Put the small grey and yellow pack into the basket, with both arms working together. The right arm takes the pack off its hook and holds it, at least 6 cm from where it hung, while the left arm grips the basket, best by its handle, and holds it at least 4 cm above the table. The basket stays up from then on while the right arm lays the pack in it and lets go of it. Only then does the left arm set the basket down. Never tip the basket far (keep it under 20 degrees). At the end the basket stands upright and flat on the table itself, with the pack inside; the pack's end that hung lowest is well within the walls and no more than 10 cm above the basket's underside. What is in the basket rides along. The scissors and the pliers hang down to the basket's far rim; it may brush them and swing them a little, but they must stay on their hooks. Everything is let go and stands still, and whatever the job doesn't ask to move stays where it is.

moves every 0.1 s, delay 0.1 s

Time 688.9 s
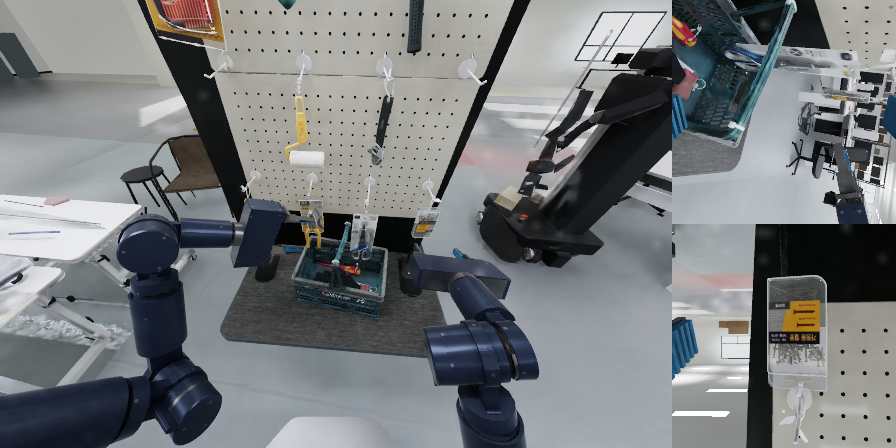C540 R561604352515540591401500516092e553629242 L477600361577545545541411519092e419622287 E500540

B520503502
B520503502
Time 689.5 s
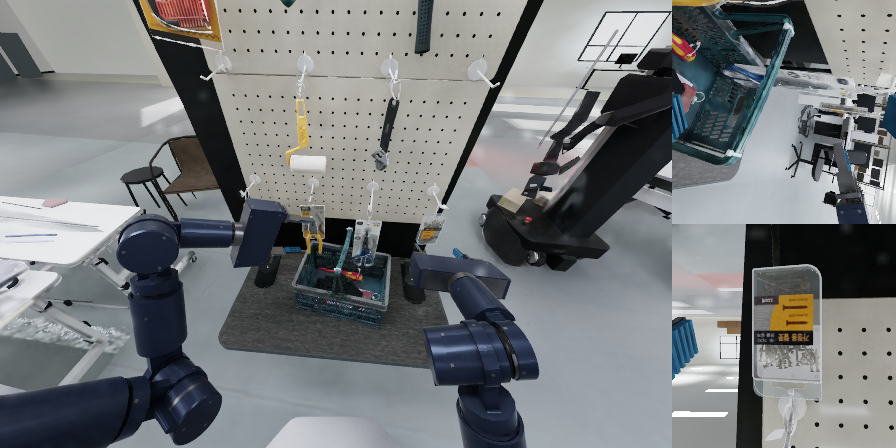C540 R561604352515540591401500516092e553629242 L477600361577545545541411519092e419622287 E500540

hold
hold
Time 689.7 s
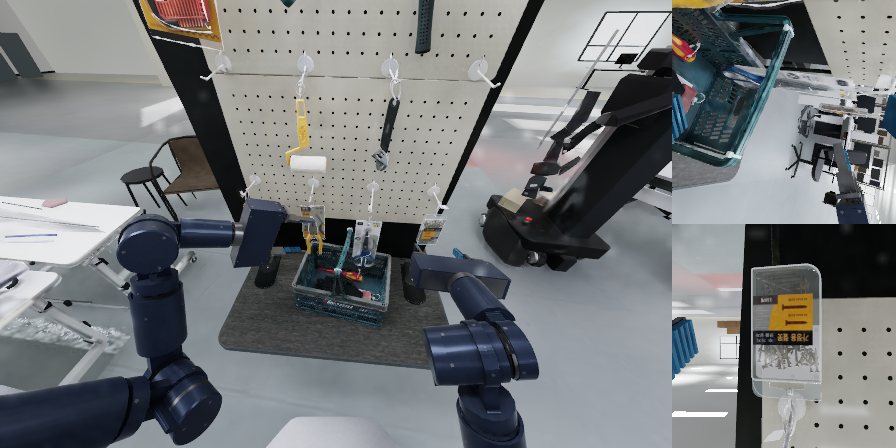C540 R561604352515540591401500516092e553629242 L477600361577545545541411519092e419622287 E500540

hold
R503496507503498499500 L507506503502503496472
R505493514506496499500 L514512506503505492472
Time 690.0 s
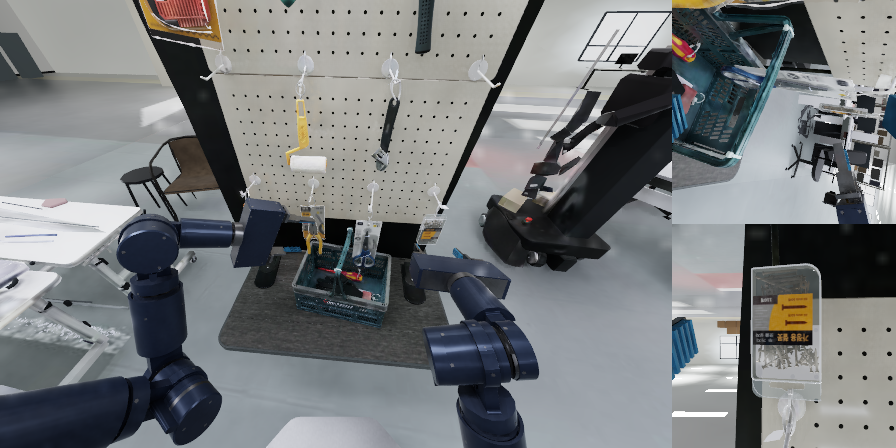C540 R561603353514538591401500515092e554630242 L479600361579542545540410516075e419623285 E500540

R508490520507495499500e535515522 L520520509504508488488e480518484
R510488525509493499500e546517528 L525524511506511485500e475518485
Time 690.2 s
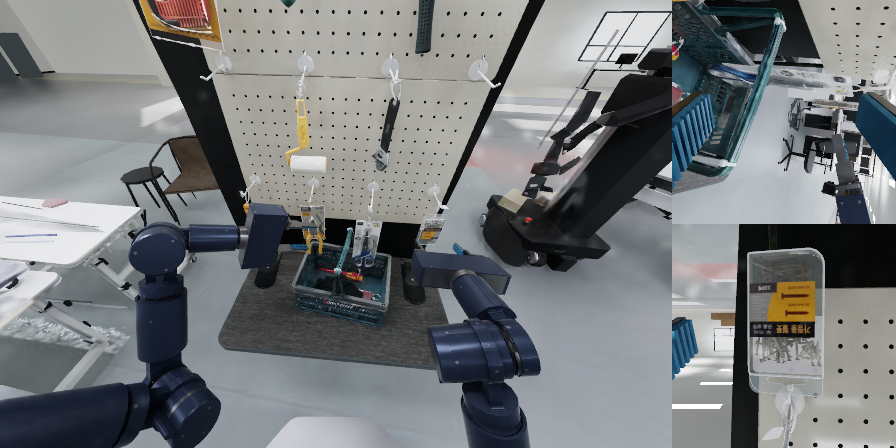C540 R563601358510533594401500511092e561632246 L483604363585534541532406510065e416626282 E500540

R509489524508495499500 L525528512505511484500
R506493521505497499500 L527527513505511483500
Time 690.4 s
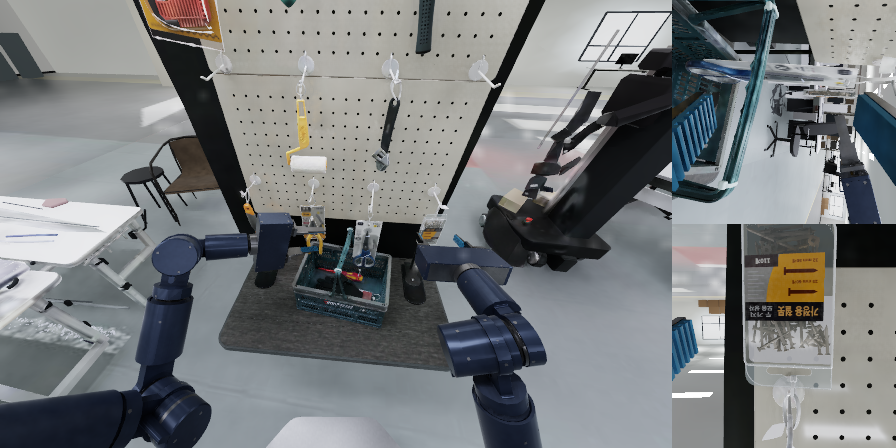C540 R566599363507527596400500507092e567635250 L489610365591522534522402503064e412628280 E500540

R503495519503498499500e524503520 L526521511504508485500
R503497517502498500500e524502520 L524513508503506488500
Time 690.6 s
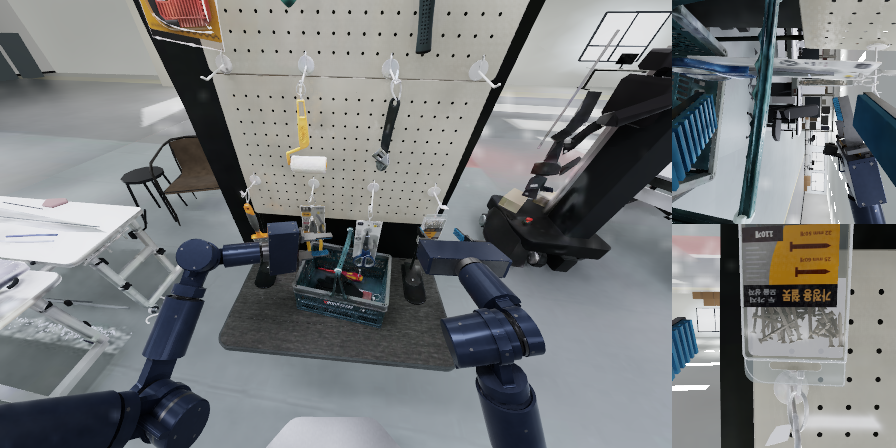C540 R566598367505525597400500506092e572636254 L494616368595510529511401499064e411628281 E500540

R503498516 L523507505503503492500e500494508
R501498517 L524502503501501494500e503496505
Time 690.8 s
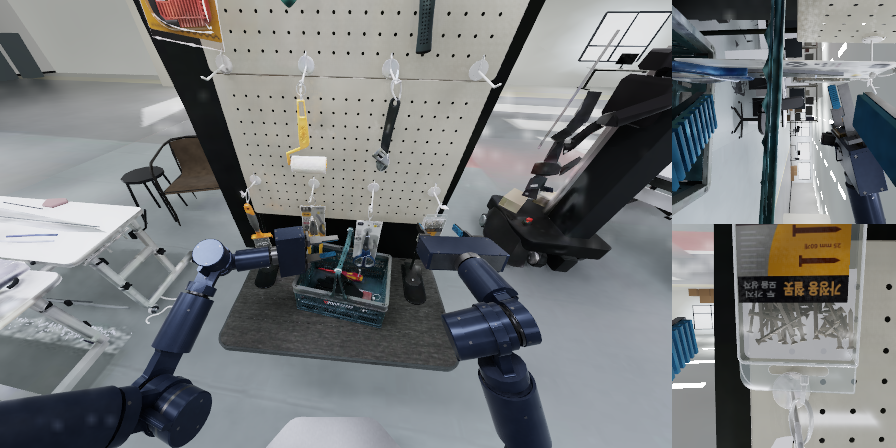C540 R566598370504524597400500504092e575636257 L500618369597503526504400496064e412627282 E500540

R500499515 L521502501501501496500
R500499514 L520501501500500496500
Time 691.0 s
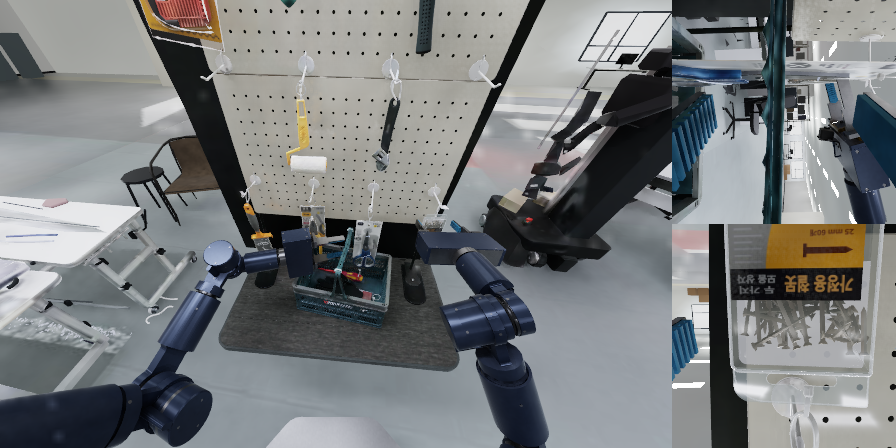C540 R566598374504524597400500504092e576635260 L504618369597500525501400495064e413627283 E500540

R500499508e508498510 L511500500
R500499502e508499506 L503499500
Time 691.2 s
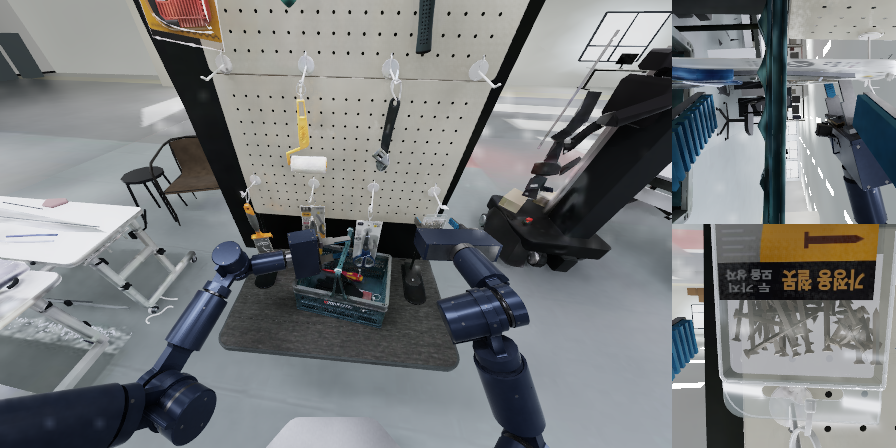C540 R566598376504524597400500504092e577635262 L508619369597498525499400496064e415626283 E500540

Le496499503
Le496499502
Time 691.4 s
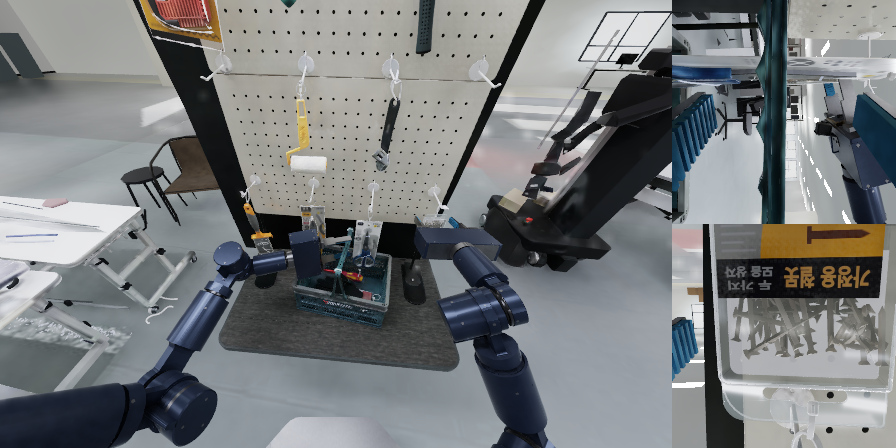C540 R567598376504524597400500504092e578635262 L508618369597498525499400496064e414626283 E500540

hold
hold
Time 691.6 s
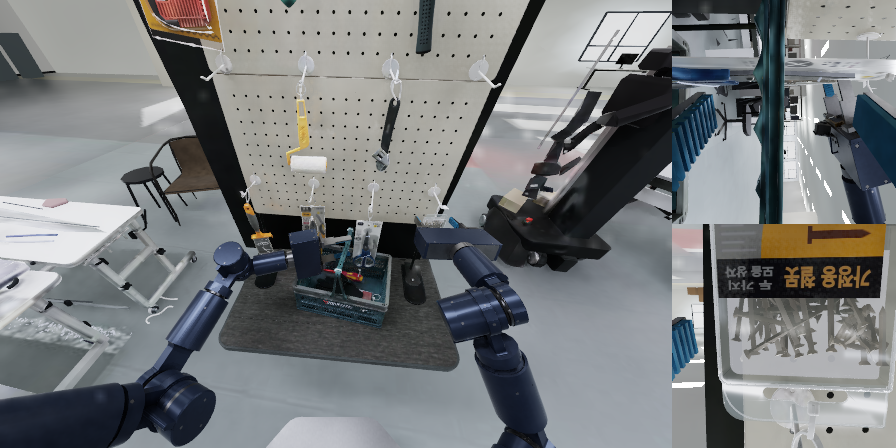C540 R567598376504524597400500504092e578635262 L508618369597498525499400496064e414626283 E500540

hold
hold
R500499500500500500460 L500500500500500500460
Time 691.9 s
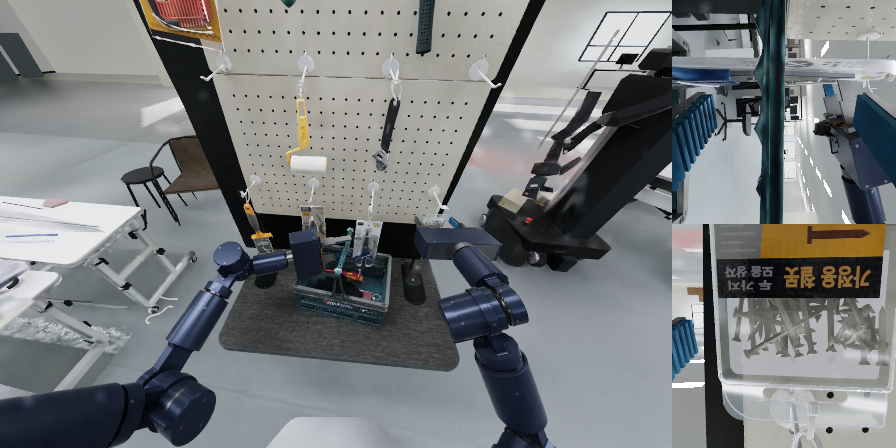C540 R567598376504524597400500504092e578635262 L508618369597498525499400496064e414626283 E500540

R500500500500500500460 L500500500500501500460
R500500500500500500460 L499500500501500500460
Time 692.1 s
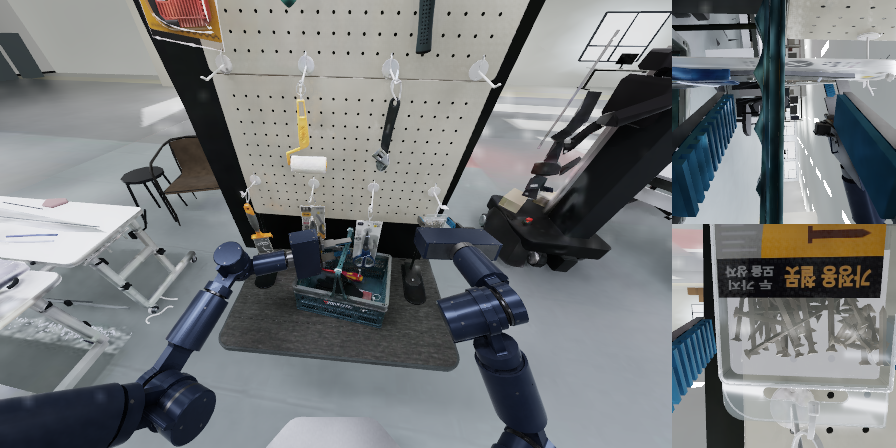C540 R567598376504524597400500504061e578635262 L508618369597498525499400496028e414626283 E500540

R500499500500500500460 L500499500501500500472
R500499500500500500460 L500500500500500500487
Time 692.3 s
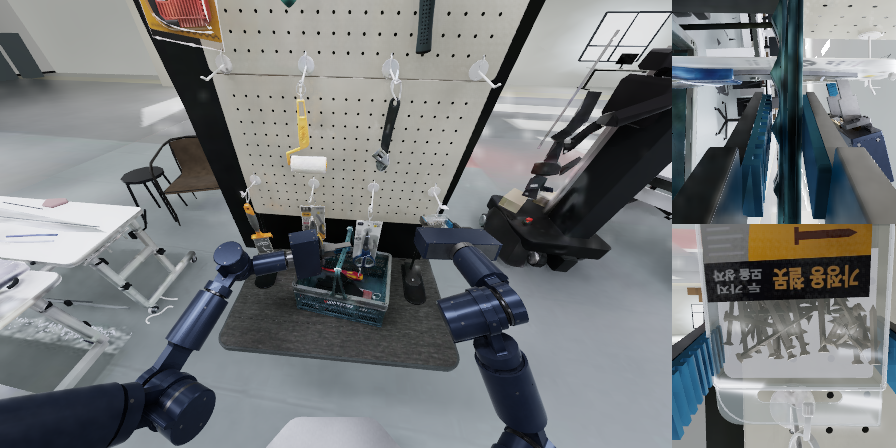C540 R567598376504524597400500504061e578635262 L507619369597498525499400495012e414626283 E500540

R500500500500500500460 L500499500500500500488
L500499500500500500488
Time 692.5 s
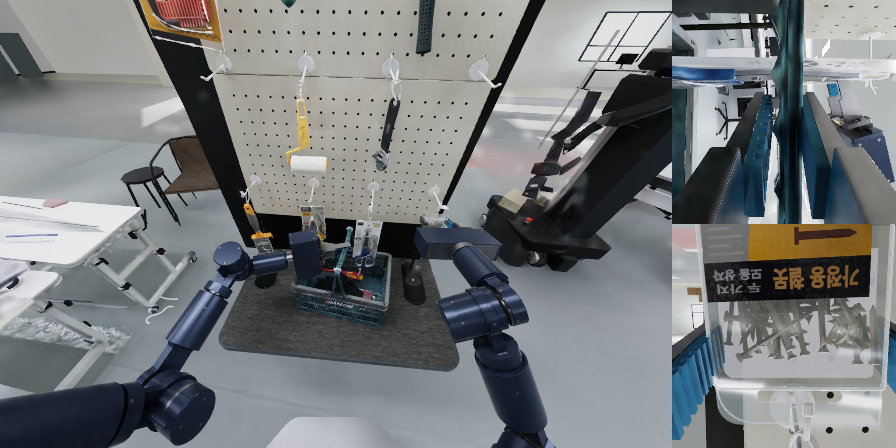C540 R567598376504524597400500504061e578635262 L507619369597498525499400496012e414626283 E500540

L500500500500500500488
R500494497
R500489495
R499491488
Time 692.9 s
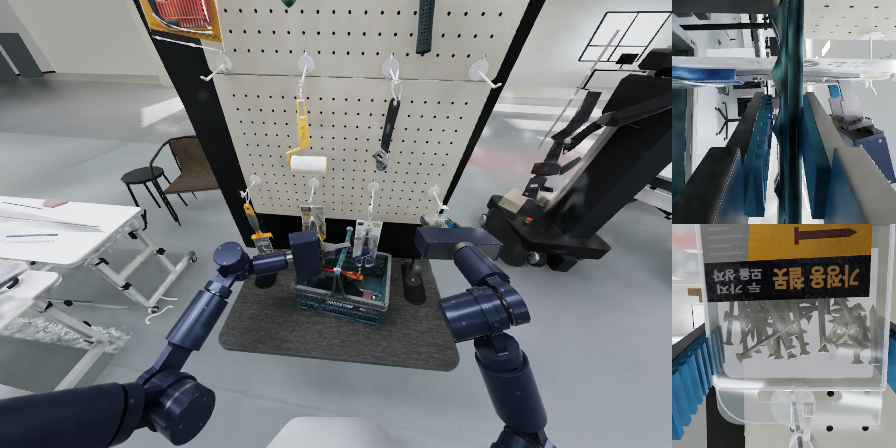C540 R567596375504525597400501504061e578634263 L507619369597498525499400496012e414626283 E500540

R498494480
R497498473 Le491500503
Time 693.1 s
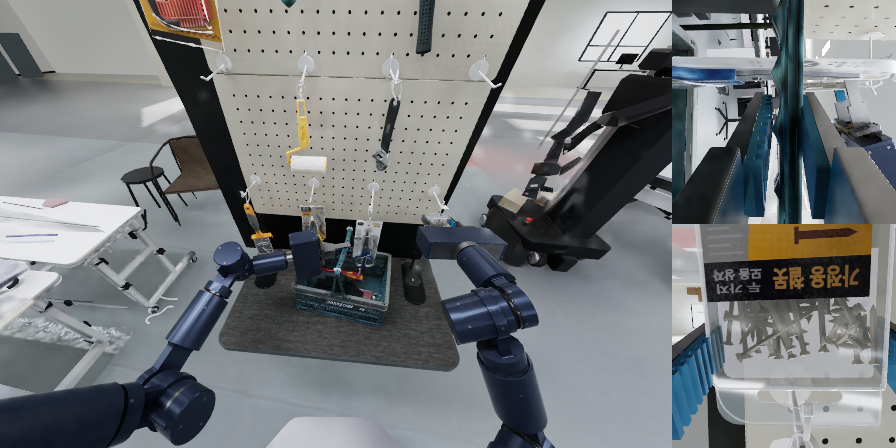C540 R566594371504524597400500504061e576635262 L507619369597498525499400496012e413626283 E500540

R496499468e501505483 Le490500503
R482501470497490498490e506503493
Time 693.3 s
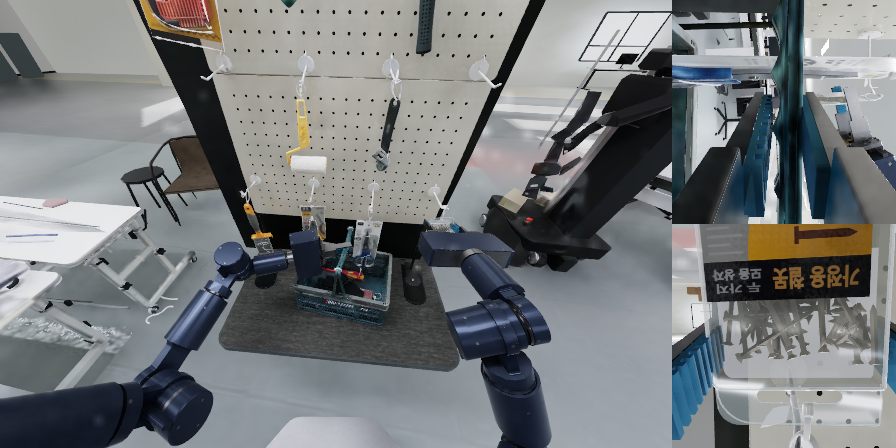C540 R565594364504524597400500504061e576635259 L507619369597498525499400496012e412626284 E500540

R469502473495479496490
R462502477494474497490
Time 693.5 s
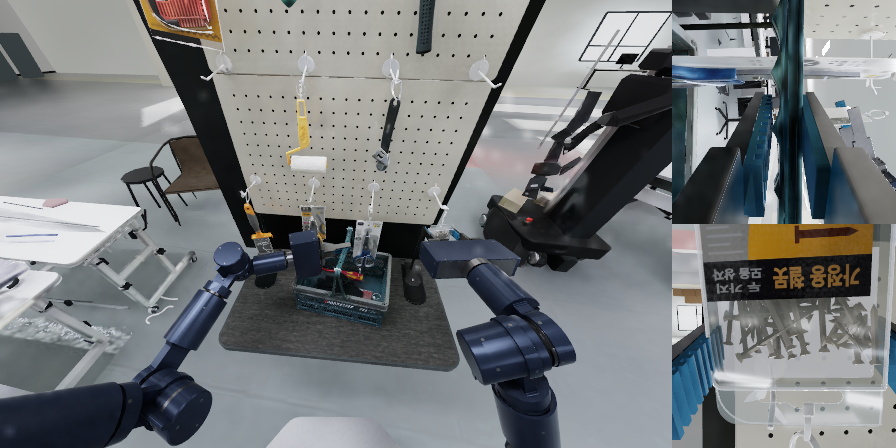C540 R558595358490528595401503489061e578636259 L507619369597498525499400496012e412626284 E500540

R458502481493472497490
R456503485493472497490
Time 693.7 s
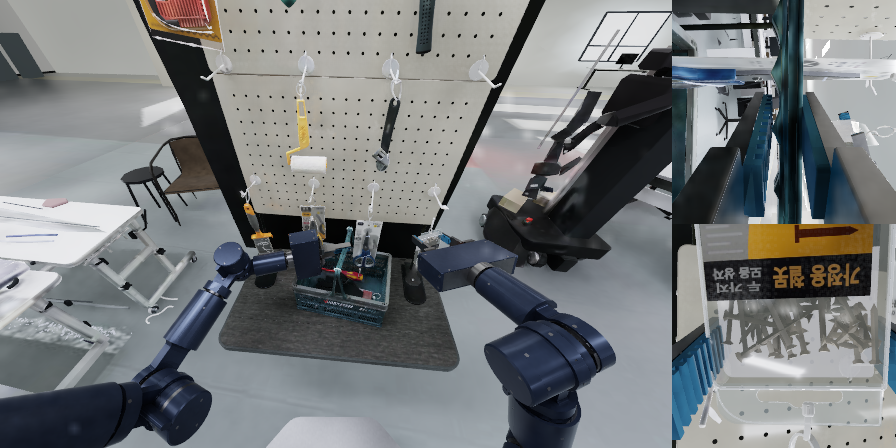C540 R549596354471534589406504468061e579634263 L507619369597498525499400496012e412626284 E500540

R455506487493471496490
R455508491493472496490 L496497492e490506495
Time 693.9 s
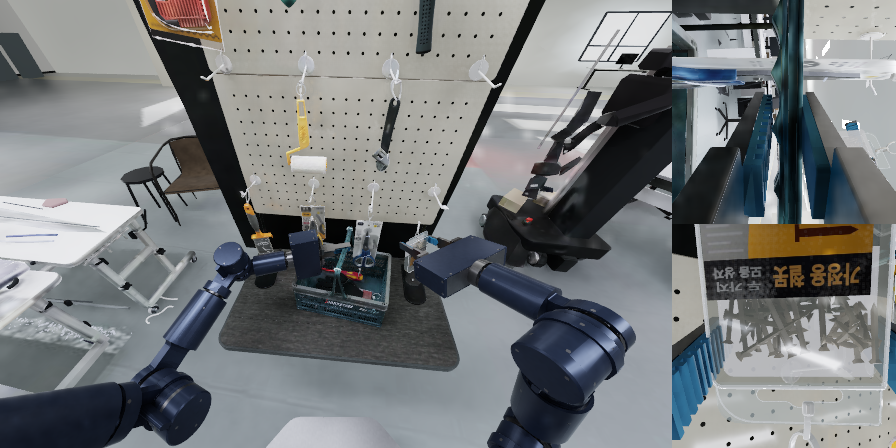C540 R539597351453539579415505447061e580632270 L507619369597498525499400496012e411627284 E500540

R453510494493472497490e499485527 L493495484e487511488
R454510497494472497490 L492490483
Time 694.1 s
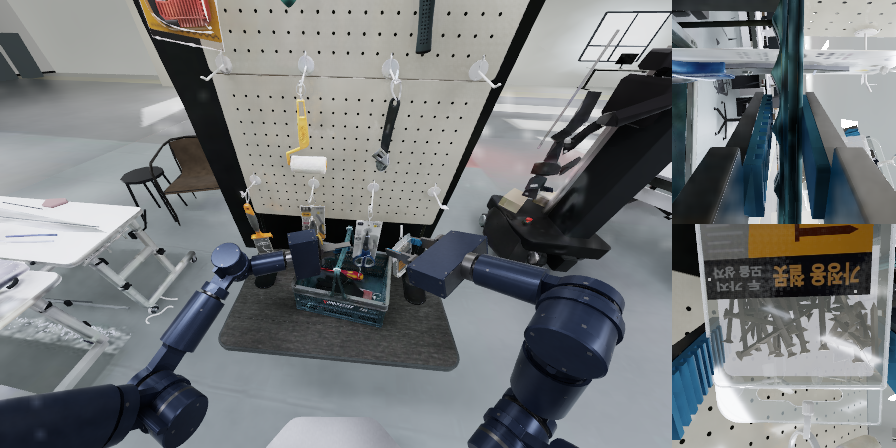C540 R530599350439545565428504431061e581629276 L506617366597498525499400495012e409628282 E500540

R456510499494474497490 L493485485
R465507500495480497490 L495476488
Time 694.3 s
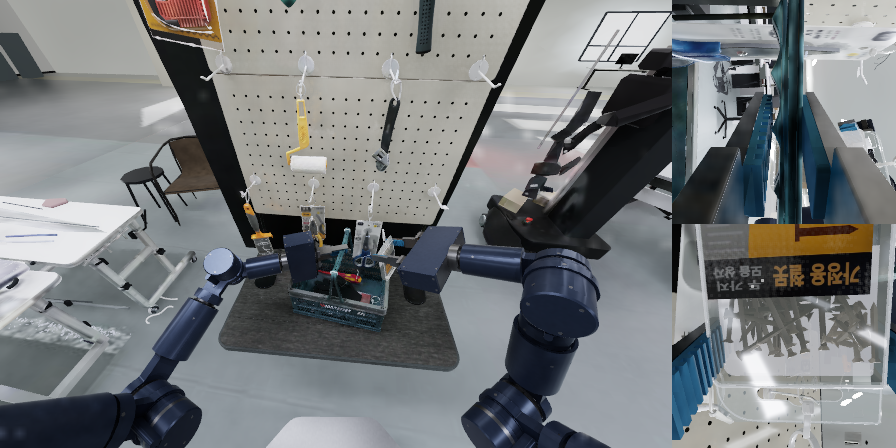C540 R520602350429550550444502417061e581626281 L504614363597498525499400496012e407630279 E500540

R475505500496486498490 L497472491
R487503500498493499490 L497475493
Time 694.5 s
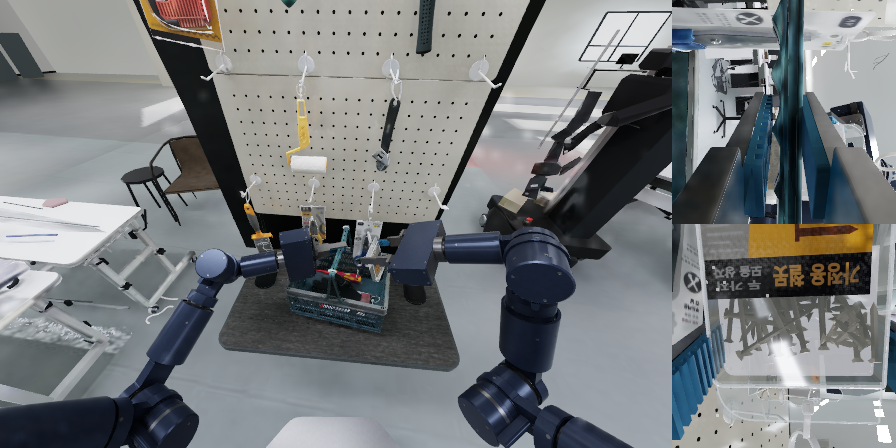C540 R514604350425552540453501412061e581623285 L504608361597498525499400496012e407631279 E500540

R496499500 L497477493
L499488496
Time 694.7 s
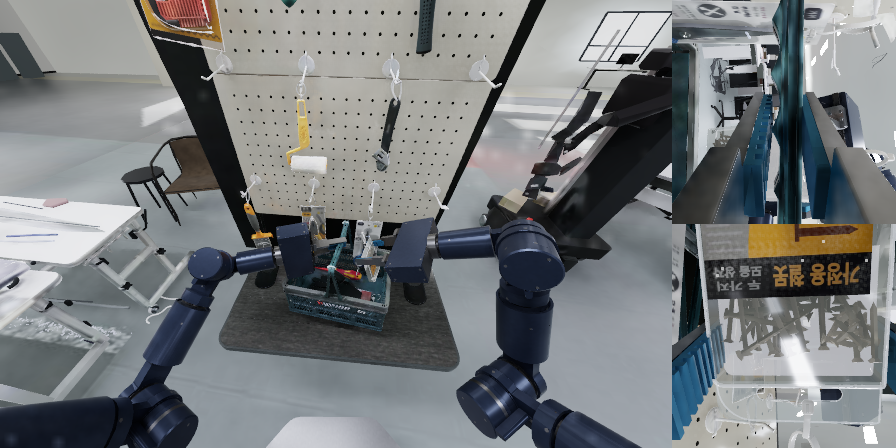C540 R514604350424553539455500411061e581622286 L503603359597498525499400496012e407631279 E500540

L500498499
hold
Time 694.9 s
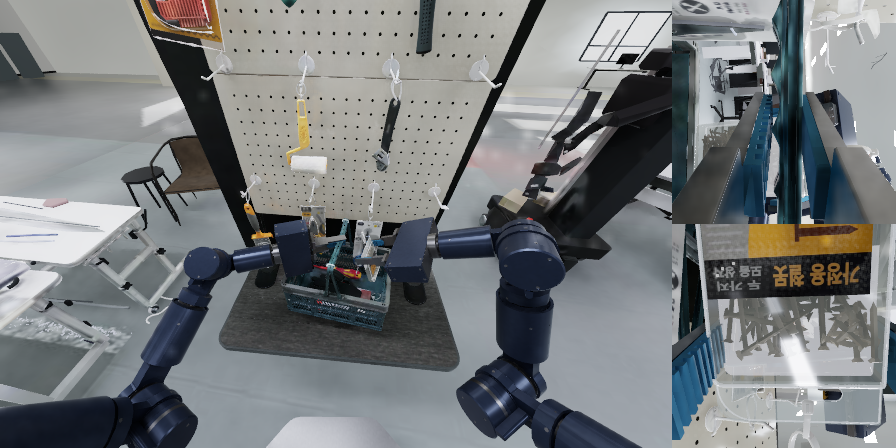C540 R514604350424553539455500411061e581622286 L503602359597498525499400496012e406631279 E500540

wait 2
R498511500499498498490
R497522501498496495490
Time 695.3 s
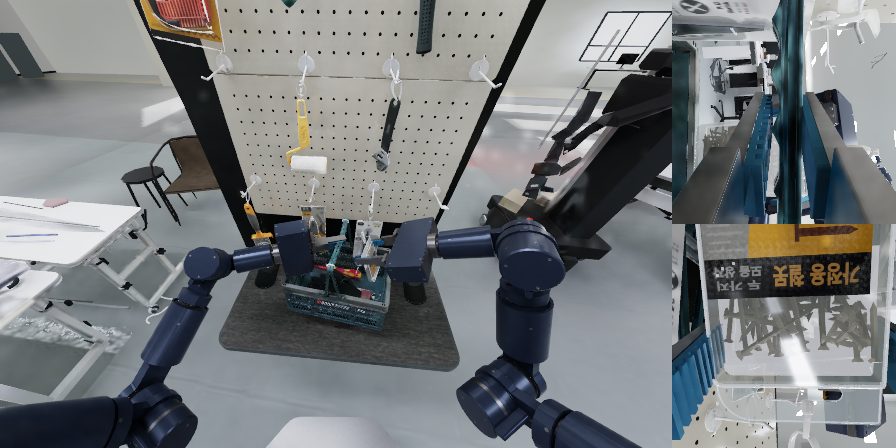C540 R513605350424553538456501410061e581622286 L503602359597498525499400496012e406631279 E500540

R495533501496494492490
R493541502496492490490
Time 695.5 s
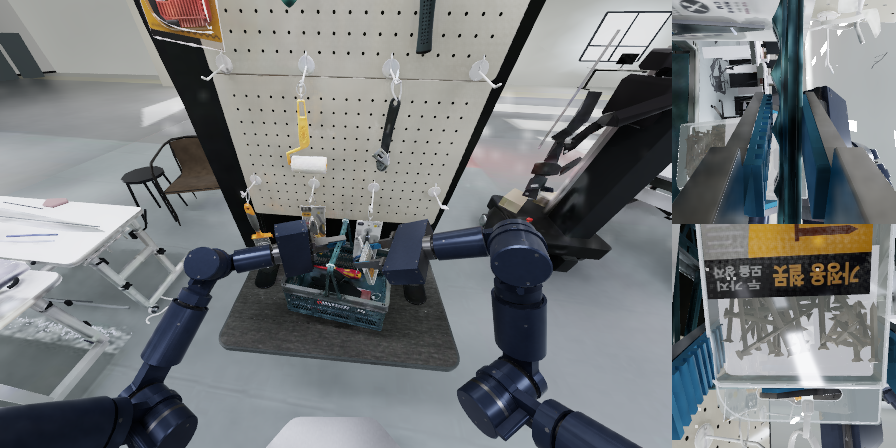C540 R512612350426559532460500408061e581622286 L503603359597498525500400496012e406631279 E500540

R490540503496493489490
R488537503496495489490
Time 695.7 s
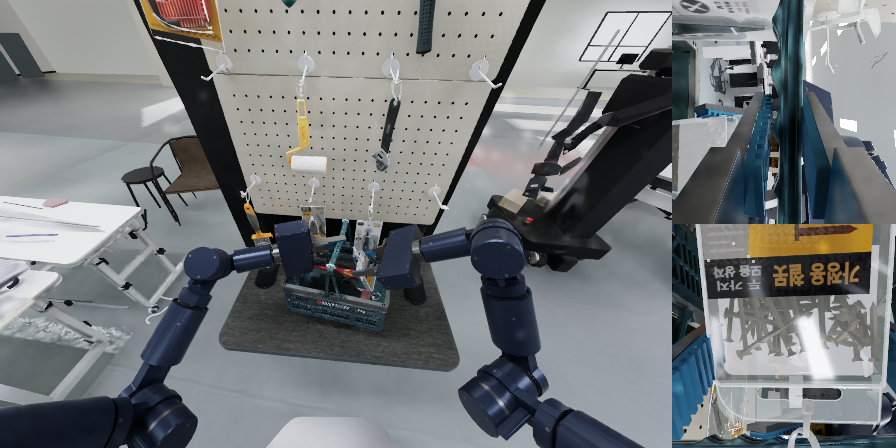C540 R510622350430566526465501406061e581621287 L503603359597498525500400496012e406631279 E500540

R483532504496496489490
R481527504496497490490
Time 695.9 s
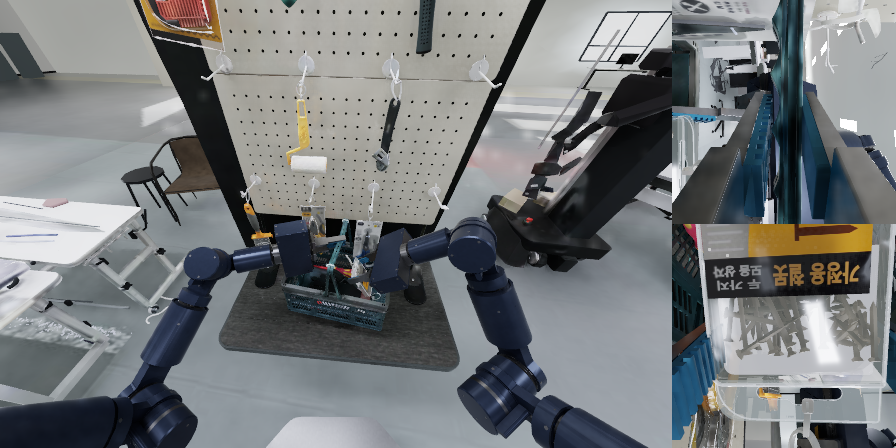C540 R507629351434572522469500405061e580619289 L503603359597498525500400496012e406631279 E500540

R484523503497498492490
R488519503498499493490
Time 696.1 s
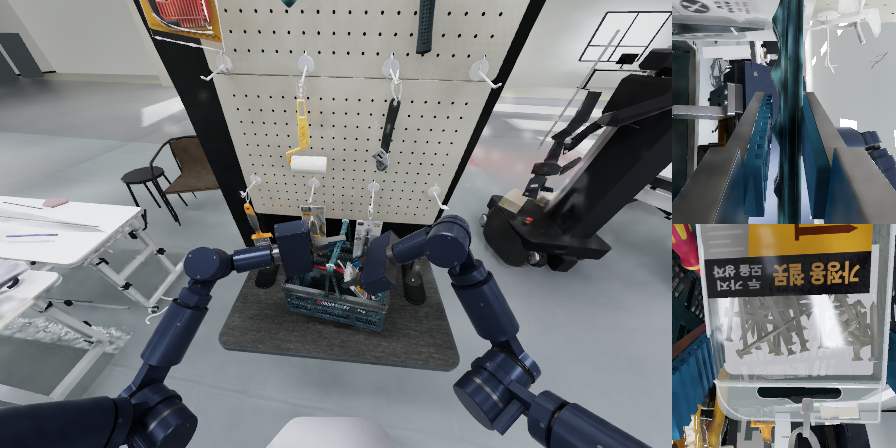C540 R503634352439577519470500405061e577617290 L503603359597498525500400496012e406631279 E500540

R492517502499499495490
R494517501499499496490
